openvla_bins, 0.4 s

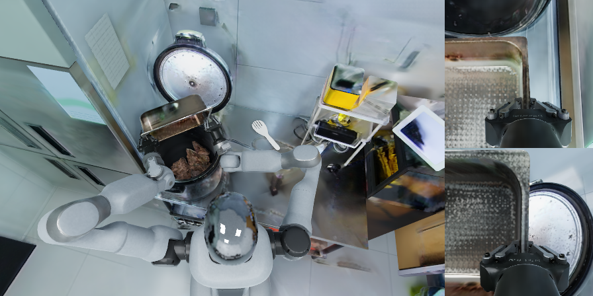R -90 -195 1183, -42 -90 5, 89 -41 20, 12. L -359 -77 1108, -41 -66 63, -91 37 -20, 13. Camera 1374, -2 -52 -85

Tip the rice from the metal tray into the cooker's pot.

164 131 132 92 137 108 0 171 140 123 93 137 107 0
